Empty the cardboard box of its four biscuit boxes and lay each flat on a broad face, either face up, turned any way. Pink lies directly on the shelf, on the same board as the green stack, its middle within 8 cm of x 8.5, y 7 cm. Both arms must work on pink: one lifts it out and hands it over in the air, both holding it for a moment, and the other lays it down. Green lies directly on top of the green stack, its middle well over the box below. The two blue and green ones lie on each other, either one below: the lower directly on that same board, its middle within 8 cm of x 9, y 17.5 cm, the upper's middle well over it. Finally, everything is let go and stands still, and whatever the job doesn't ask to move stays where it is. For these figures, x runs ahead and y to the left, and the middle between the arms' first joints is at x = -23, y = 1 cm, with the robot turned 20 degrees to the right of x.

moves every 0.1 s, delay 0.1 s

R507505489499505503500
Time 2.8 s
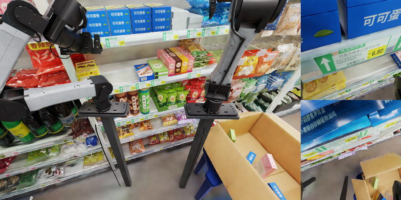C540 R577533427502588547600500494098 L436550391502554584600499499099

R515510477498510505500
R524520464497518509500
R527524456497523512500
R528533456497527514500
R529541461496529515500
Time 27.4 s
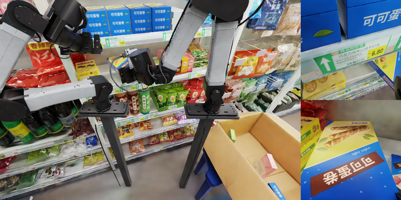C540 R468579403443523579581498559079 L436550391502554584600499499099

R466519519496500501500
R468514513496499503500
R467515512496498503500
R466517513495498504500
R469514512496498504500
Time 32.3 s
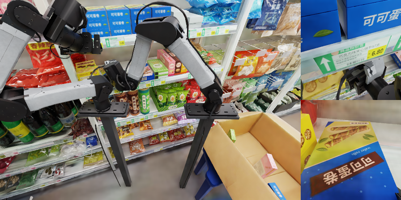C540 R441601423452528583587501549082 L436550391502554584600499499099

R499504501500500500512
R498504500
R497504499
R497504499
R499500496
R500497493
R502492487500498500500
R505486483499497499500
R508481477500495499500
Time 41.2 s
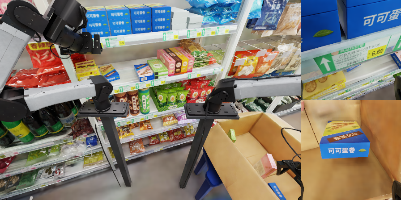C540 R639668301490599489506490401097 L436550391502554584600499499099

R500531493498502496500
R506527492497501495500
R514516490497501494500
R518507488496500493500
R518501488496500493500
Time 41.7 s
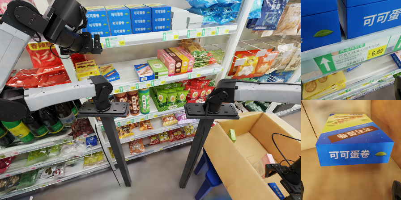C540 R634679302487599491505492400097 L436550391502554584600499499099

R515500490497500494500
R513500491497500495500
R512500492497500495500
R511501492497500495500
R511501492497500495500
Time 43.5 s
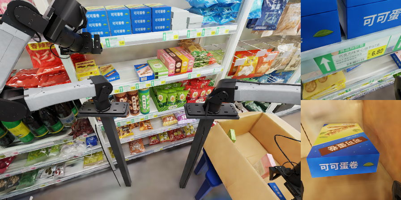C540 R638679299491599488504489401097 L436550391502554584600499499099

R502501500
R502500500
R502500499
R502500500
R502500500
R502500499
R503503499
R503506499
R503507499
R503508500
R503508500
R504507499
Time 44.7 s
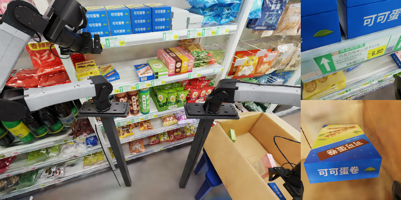C540 R638682299491599488504489401097 L436550391502554584600499499099

R504508499
R503508500
R503507500
R502507500
R503508500500500500500
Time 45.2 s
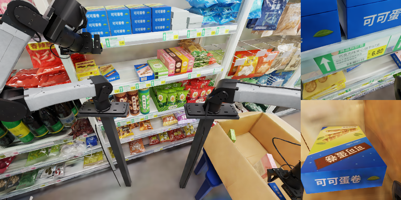C540 R638685299491599489504489401097 L436550391502554584600499499099

R504507499
R503508500
R501508501
R501507500
R502507499
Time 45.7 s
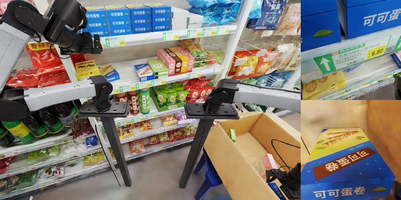C540 R638688299491599490504490401097 L436550391502554584600499499099

R503506498
R500500500500500500500
R500500500
hold
hold
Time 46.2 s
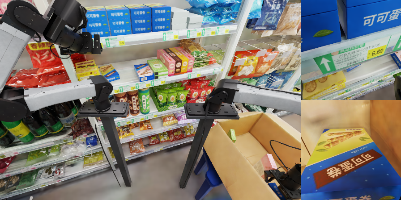C540 R638690300491599490504491401097 L436550391502554584600499499099

R501501499
R501504498
R502507496499500501500
R502506496
R502503496498500501494
R501499497498500501494
R500498497498500501487
R499499498499500501487
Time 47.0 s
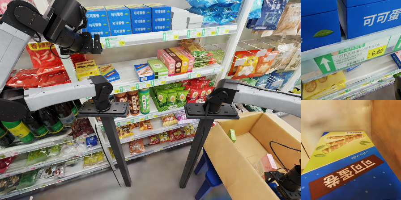C540 R639693300491599491504491400089 L436550391502554584600499499099

R499499498499500501487
R499499498499500501487
R499499498499500501487
R499499498499500501494
R499499498499500501494
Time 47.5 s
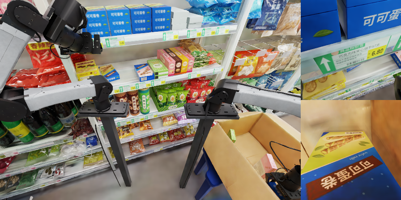C540 R639693300491599491504491400080 L436550391502554584600499499099

R499499498499500501494
R499499498499500501504
R499499498
R499499499
R499499499
R498499499
R498499499
R498499499
R498499499
R498499499
R498499499
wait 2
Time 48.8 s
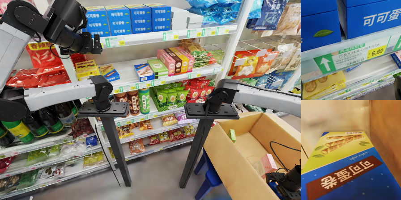C540 R639692299491599490504490401080 L436550391502554584600499499099

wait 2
R500492501
R500486501
R500473501500499500500
R500460502501498500500
R505445501500496499500
R513437500499493496500
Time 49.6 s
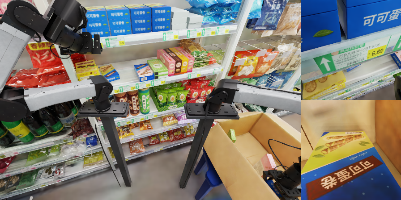C540 R635688301488599491504492400080 L436550391502554584600499499099

R511434508500490496500
R505435518501487497500
R498437532504485499500
R495439543505483500500
R492439553507482500500
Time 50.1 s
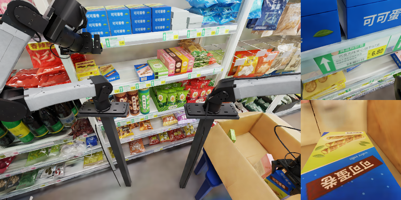C540 R635665305491599490513491401080 L436550391502554584600499499098

R489439558508482500500
R483439565509481500500
R479441571511481500500
R472444576511480502500
R467447578512480503500
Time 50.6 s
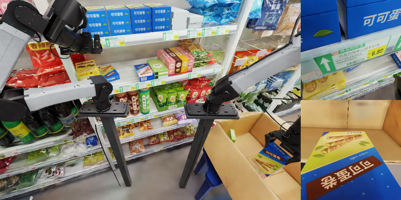C540 R629642326491599492534496406080 L436550391502554584600499499098

R458451579512480504500
R450454578513481506500
R441457575513481508500
R435460573513482509500
R428462568512482510500
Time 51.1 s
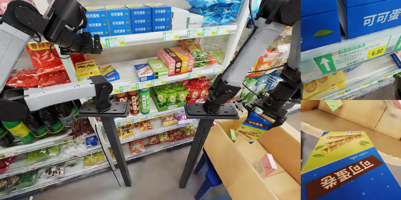C540 R616623354490599497561504421080 L436550391502554584600499499098

R422464563512483511500
R418465555512483512500
R415467549512483513500
R413468540512484514500
R411469533512484515500
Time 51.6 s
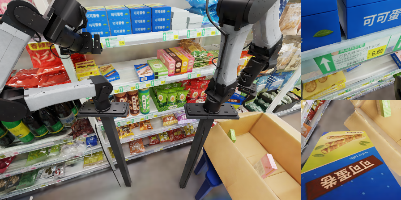C540 R592609378486599504583514446080 L436550391502554584600499499098

R412469524512484515500
R413469518512484515500
R416469511512484516500
R419469506512484517500
R424467501512484517500
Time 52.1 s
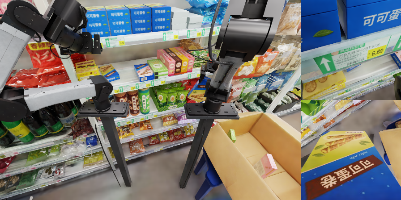C540 R563597389477596514594526480080 L436550391502554584600499499098

R427463501514483517500
R431457501517483518500
R432452503519483519500
R432449504522483520500
R430446507524482522500
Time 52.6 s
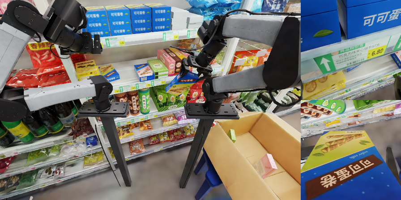C540 R537586386459589519591538516080 L436550391502554584600499499098

R427442514529483524500
R425437520533485526500
R419434523538488527500
R415432525540491530500
R415436526540496529500
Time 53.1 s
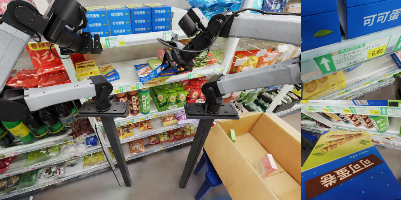C540 R512573383438575523572544553080 L436550391502554584600499499098

R417441526539500529500
R424451524538505526500
R429455522538508525500
R439458523538511524500
R446460524537513524500
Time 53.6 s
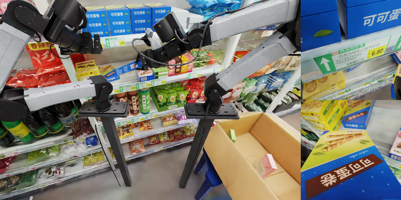C540 R485570387429555543564526573080 L436550391502554584600499499098

R457461527534516524500
R464466528532517522500
R474472528528517520500
R481477527525516519500
R488482523520513516500
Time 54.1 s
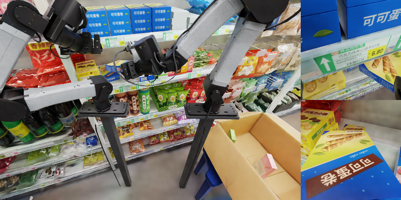C540 R470575397435534568573502568080 L436550391502554584600499499098

R491485518516510514500
R495481512512507513500
R497478508509505513500
R498474505507503513500
R498474503505502513500
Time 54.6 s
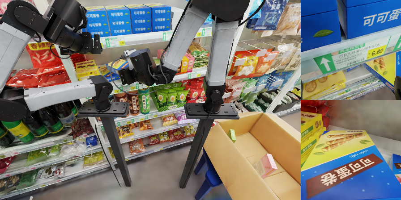C540 R468579402442524578579494561080 L436550391502554584600499499098

R499476502504501511500
R499478501504501510500
R499479501503501510500
R499479501503501510500
R498479501503500510500
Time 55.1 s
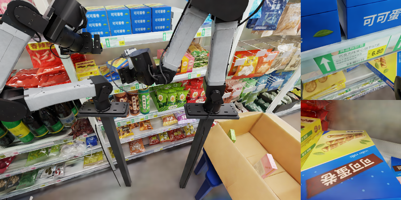C540 R468578402442522579580494560080 L436550391502554584600499499098

R498480501503500510500
R498479501503500510500
R498479501503500510500
R498480500503500510500
R498480500503500510500
R498480500503500510500
R498479500503500510500
R498480500503500510500
R498481500503500509500
R499482500503500509500
R499482500503500509500
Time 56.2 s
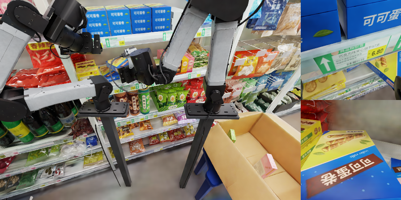C540 R468578402442521579580495560080 L436550391502554584600499499098

R499483500503500509500
R499484500502500508500
R499485500502500508500
R500485500502500507500
R500485500502500507500
R500485500502500507500
R500485500502500508500
R500485500502500507500
R500486500502500507500
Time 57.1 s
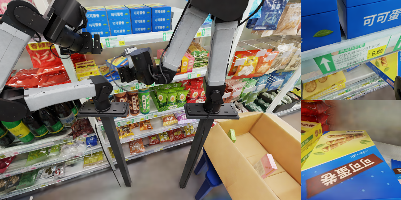C540 R467577402442519579580496560080 L436550391502554584600499499098

R500486500502500507500
R500486500502500507500
R500487500502500507500
R500487500502500507500
R500487500502500506500
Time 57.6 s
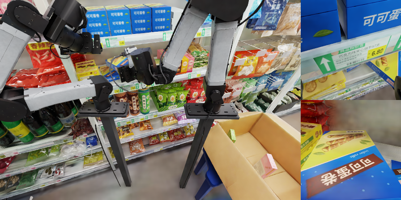C540 R467576402441519579580496560080 L436550391502554584600499499098

R500488500502500506500
R500488500502500506500
R500488500502500506500
R500488500502500506500
R500488500501500506500
R500489500501500506500
R499491500501500505500
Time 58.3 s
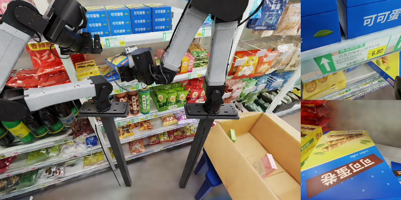C540 R467575402441517579580497560080 L436550391502554584600499499098

R500491500501500504500
R500492500501500504500
R500493500501500503500
R499493500501500504500
R494498504500501504500
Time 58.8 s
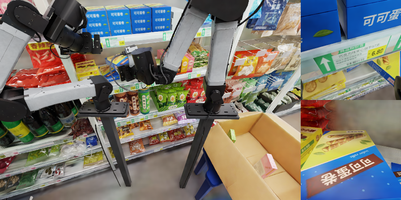C540 R467575402441516579580498560080 L436550391502554584600499499098

R489503508500502504500
R481513514500504503500
R472515519500505505500
R475504515501504508500
R474502517501504509500
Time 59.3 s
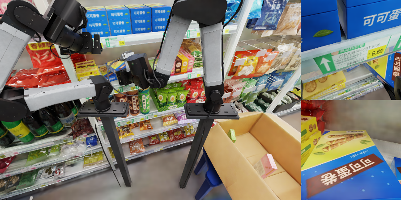C540 R464583406445519581582494557080 L436550391502554584600499499098

R472502519501505510500
R475500516501504509500
R475501518501504508500
R475499520501505507500
R469498526501507508500
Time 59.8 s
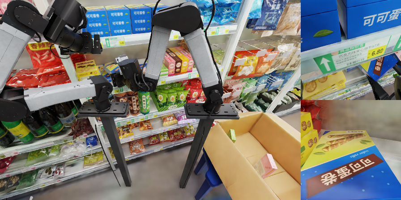C540 R456588412448517584585496553080 L436550391502554584600499499098

R471499525500507506500
R479500518500505504500
R483505514499504502500
R486511511498503500500
R487512511498502500500
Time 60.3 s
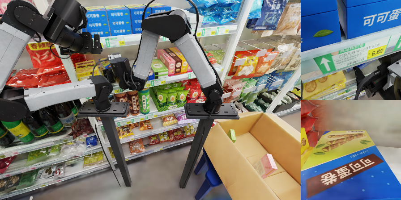C540 R447588420454512588588500547080 L436550391502554584600499499098

R488512509
R489511507498502501500
R489510506
R491508505
R492508505
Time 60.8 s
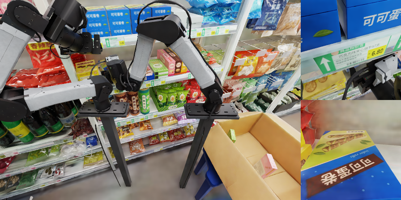C540 R444591423455513589589500545080 L436550391502554584600499499098

R491509505
R491509505
R492508504
R493506503
R493504503
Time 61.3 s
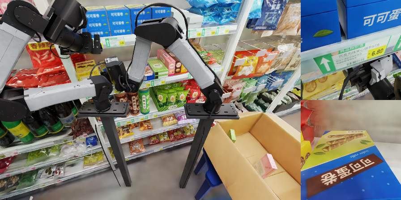C540 R443593424456513589590499545080 L436550391502554584600499499098

R494503503
R494503503
R494503502
R494503502
R494504502
R494504502
R494503502
R494503502
R494503502
R494503502
R494503502
R496504501
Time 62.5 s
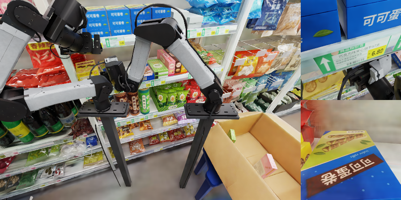C540 R442593424456513589590500544080 L436550391502554584600499499098

R498504500
R499503500
R499502500
hold
hold
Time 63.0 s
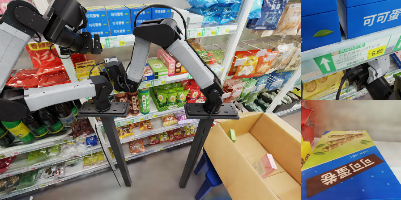C540 R442594425456514589590501544080 L436550391502554584600499499098

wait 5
R499500500500500500518
R499500499500500500518
R499500499500500499512
R497501497
R496501496
